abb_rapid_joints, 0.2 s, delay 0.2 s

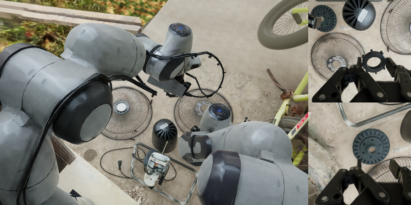R joints 7 37 11 -124 -22 161 48, 514 -12 128, 3 0 -100, 20 98 0, 59. L joints 4 18 -5 -121 3 139 -11, 578 200 295, 0 0 -100, -12 99 0, 52. Camera 96 -53 1141, 41 29 -87, 58 -82 0
T_ROB_R: MoveAbsJ [7.3,37.0,11.1,-124.3,-21.9,161.4,47.7], vmax, fine, tool0;
T_ROB_R: g_MoveTo 59.1;
T_ROB_L: MoveAbsJ [3.8,18.0,-5.1,-120.8,3.1,138.9,-11.3], vmax, fine, tool0;
T_ROB_L: g_MoveTo 52.2;

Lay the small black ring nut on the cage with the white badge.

T_ROB_R: MoveAbsJ [9.4,41.7,9.3,-120.9,-22.7,162.5,48.7], vmax, fine, tool0;
T_ROB_R: g_MoveTo 58.6;
T_ROB_L: MoveAbsJ [3.5,16.4,-5.1,-122.0,3.0,138.6,-12.6], vmax, fine, tool0;
T_ROB_L: g_MoveTo 12.2;
